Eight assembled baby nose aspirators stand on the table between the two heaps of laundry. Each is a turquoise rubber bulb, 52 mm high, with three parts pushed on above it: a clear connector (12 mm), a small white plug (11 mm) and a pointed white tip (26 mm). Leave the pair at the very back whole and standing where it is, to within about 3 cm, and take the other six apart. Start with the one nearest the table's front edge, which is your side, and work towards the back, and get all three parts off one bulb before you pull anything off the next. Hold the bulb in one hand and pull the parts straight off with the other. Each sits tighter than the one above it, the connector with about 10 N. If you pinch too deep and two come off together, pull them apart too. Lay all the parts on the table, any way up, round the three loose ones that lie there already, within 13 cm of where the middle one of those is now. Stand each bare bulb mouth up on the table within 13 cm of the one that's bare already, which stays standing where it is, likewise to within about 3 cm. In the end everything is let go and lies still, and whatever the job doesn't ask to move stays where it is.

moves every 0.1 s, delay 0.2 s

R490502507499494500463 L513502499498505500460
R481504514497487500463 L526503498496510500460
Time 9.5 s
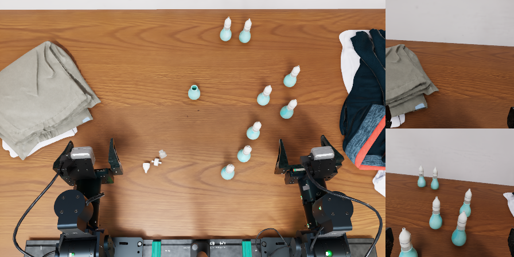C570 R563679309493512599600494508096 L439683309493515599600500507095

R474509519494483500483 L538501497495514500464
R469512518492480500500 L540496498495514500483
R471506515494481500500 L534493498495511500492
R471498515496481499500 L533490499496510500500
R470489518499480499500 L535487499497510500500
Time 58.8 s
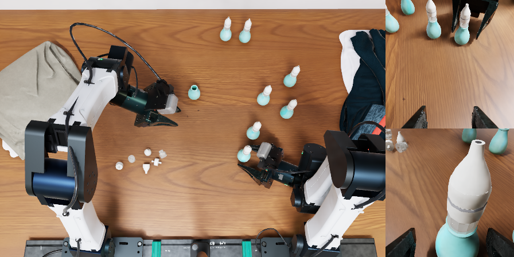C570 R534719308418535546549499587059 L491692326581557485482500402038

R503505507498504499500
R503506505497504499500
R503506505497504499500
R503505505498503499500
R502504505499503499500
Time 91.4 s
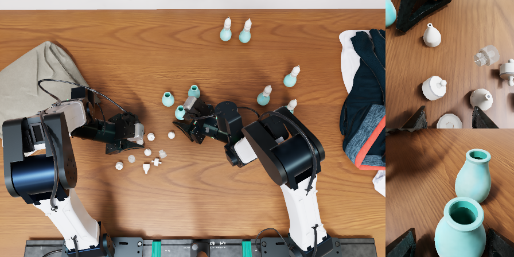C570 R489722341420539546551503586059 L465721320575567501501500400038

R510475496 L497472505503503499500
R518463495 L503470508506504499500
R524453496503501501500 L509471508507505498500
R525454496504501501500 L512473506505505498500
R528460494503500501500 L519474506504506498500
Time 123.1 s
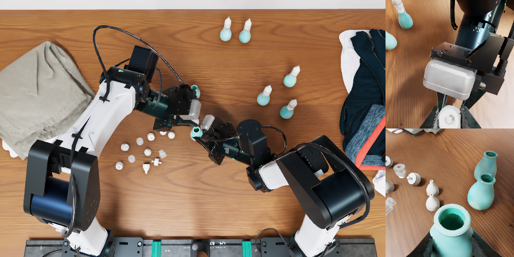C570 R502712323422543545550500587026 L503687321579560487482502402019

R507516497497502496490 L495485510506500502490
R507514497497502497490 L495486509505501502490
R505511497497502498490 L496488509505501502490
R503507498 L496491510506500501490
R501502499 L496494508505500501490
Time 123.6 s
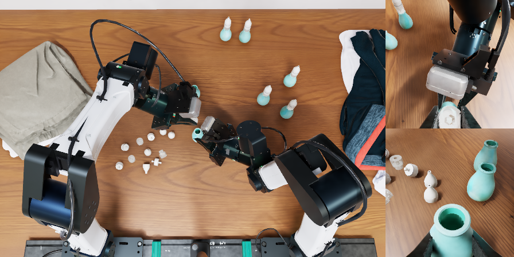C570 R503715322424546545551500586026 L503683322577562488482503402019

L496495507504500501490
L496495507504500501490
L496496507504500501490
L497496507503500501490
L497497505
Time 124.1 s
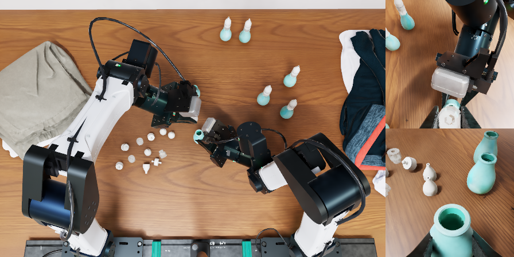C570 R504716322424547546552501586026 L502683323577563489481506402019

L499499503
hold
hold
hold
R502498511500502501490 L494502501
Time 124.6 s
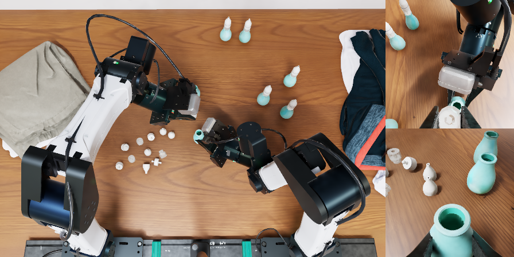C570 R504716322424547546552501586026 L502682324577564490481508402019

R504497523501504501490 L488503502
R507495536501507502490 L487511501500500502490
R506492545502508503490 L491518499500500503490
R506491543501507503490 L494523496499501503490
R506492544501508503490 L494533491497501504490
R507492545501508503490 L494541489496500505490
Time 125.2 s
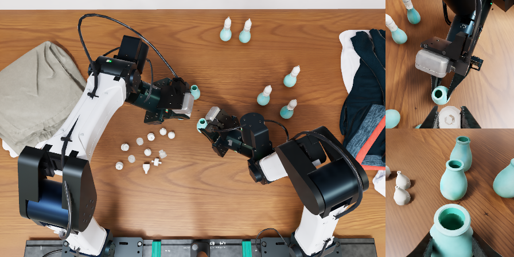C570 R507715333427545552559501581026 L498683325576565492482509402019

R507492546501508503490 L495544487495500506490
R508493547501509502490 L496547486494500507490
R508493548502509502490 L497549485493500507490
R508494547502509502490 L497551484492500507490
R509497547501510503490 L499553482492500508490
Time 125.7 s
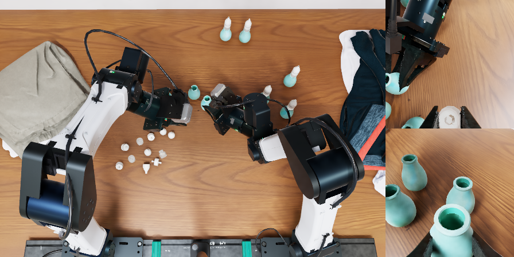C570 R510713350432542560567501574026 L496695324572569493482510402019

R509500544501509502490 L500551481492500508490
R509502539501508502490 L501548480492499507490
R506501527500506501490 L500537483492499506490
R504504519500505501490 L500533483491499505490
R502505516501504501490 L501531485492499504490
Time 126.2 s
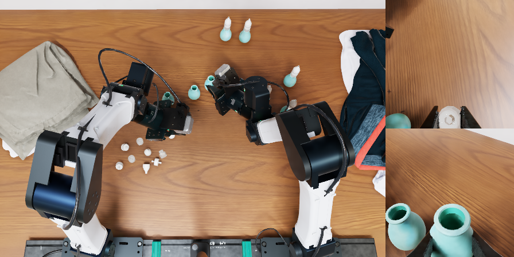C570 R513714364437539567574502567026 L495708322567574493481507402019

R502508516501504501490 L501532484492500504490
R502506515502504501490 L501530483492500505490
R502502514502504501490 L501526484493500504490
R501501512502503501490 L501524485493500503490
R500501511502502501490 L501524485493499503490
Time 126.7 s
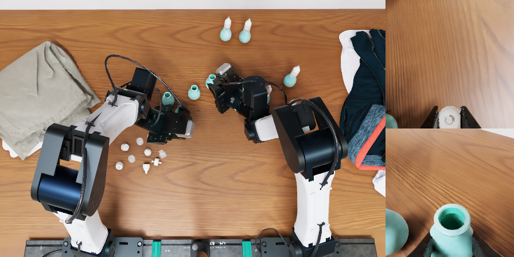C570 R513719367440540569576503565026 L495714321565576492481506402019

R500503510 L501525485493499502490
R500504509 L501524484493500502490
R500502509 L501522484492500502490
R500500509 L501519484493500502490
R500500508 L501517485494500502490
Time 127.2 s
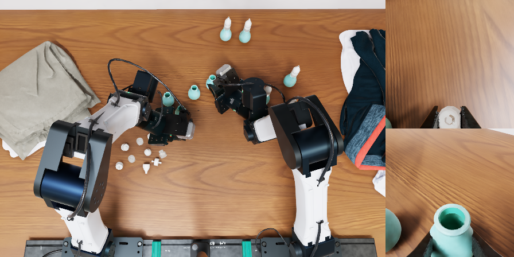C570 R513721367440539570577503564026 L495717321565576492482505402019

R500500508 L501516485494500502490
R500500507 L501516485493500502490
R500500508 L501515485494500502490
R501500506 L501513487495500502490
R501500504 L500507492497500501490
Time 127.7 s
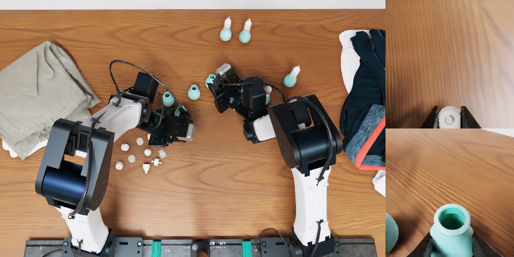C570 R513721368440538570577502564026 L495720319564576490481502402019

L500503497
hold
hold
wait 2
R500500500500500500533 L500500500500500500520
R500500500500500500533 L500500500500500500521
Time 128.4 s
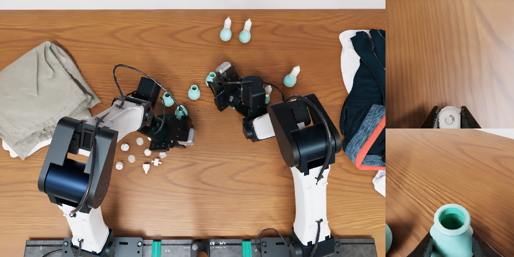C570 R513721369441538571577502563026 L495721317563577488482500402019

R500500500500500500520 L500500500500500500514
hold
hold
hold
L498491501500500499500
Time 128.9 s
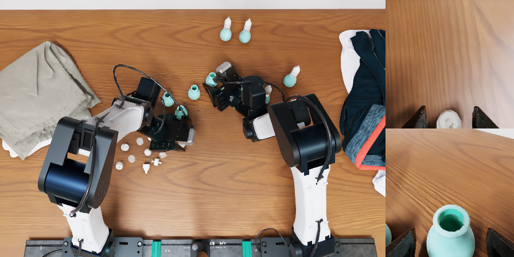C570 R513721370441538571577502563059 L495721317563577488482500402038

L496482501500500498500
R503489495 L494467506500500493500
R506479491500501500500 L494451515502500488500
R512465480501503500500 L495437528506500483500
R515451471503506501500 L498430534508500480500
R517453466504506501500 L500438529509501482500
R518465463503507501500 L501448525509502484500
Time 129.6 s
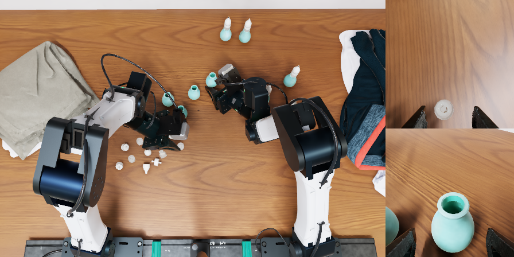C570 R517716364443540572579503561059 L491710317569570481483489402038

R518477460502506500500 L501457519508502487500
R521481460502506500500 L500465518508501489500
R522480461503506500500 L499472515507500491500
R523480463503506501500 L499475513505500492500
R527483465503505501500 L499480511504500494500
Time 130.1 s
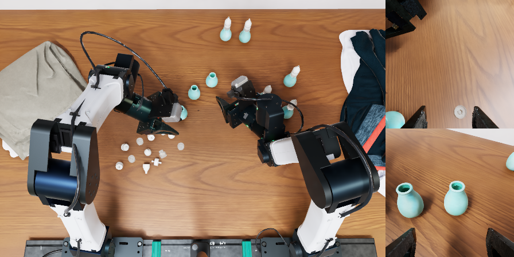C570 R524707349449540576584502555059 L492698323577561482482495402038

R530485465502505500500 L499484511505500495500
R530487465502505500500 L499488509504500496500
R530489467502503500500 L498489508504500497500
R532494468502502500500 L498490508504500497500
R532497468501501500500 L498490509504499497500
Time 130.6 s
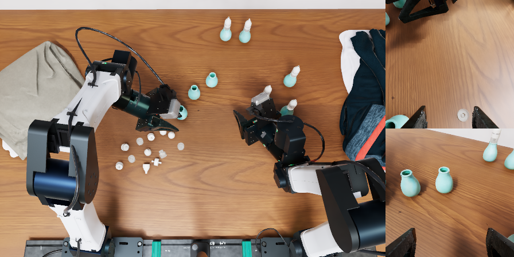C570 R537702337457538582589502546059 L492695323579559482481497402038

R531500470501499499500 L499492507503499498500
R531500473502497499500 L500494504
R530501475502496499500 L500496502
R528504479502495499500 L500498501
R526506483503493499500
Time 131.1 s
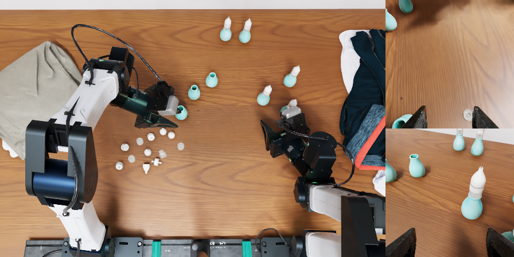C570 R556702329465539585593503537059 L491693325580557485481500402038

R525509485502493499500
R510507487502492499500
R505505494503491499500
R506507499503492499500
R511507503504494499500
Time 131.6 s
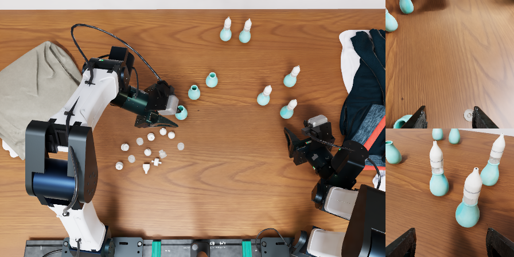C570 R569706326466540585593504535059 L491693326580557485481500402038

R509503504505494499500
R504500502505494499500
R499501502504494499500
R496501503504494498500
R495502503503495499500
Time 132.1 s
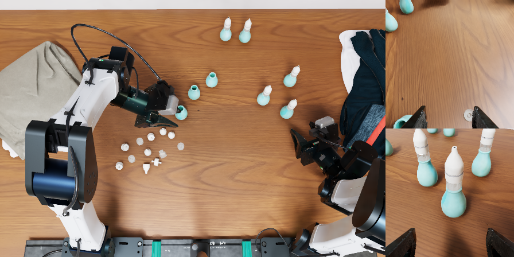C570 R575710327465539585593504536059 L491693326580557485481500402038

R495502503504496499500
R495502503503496499500
R495504502502496500500
R494501501503496499500
R494498500503496499500
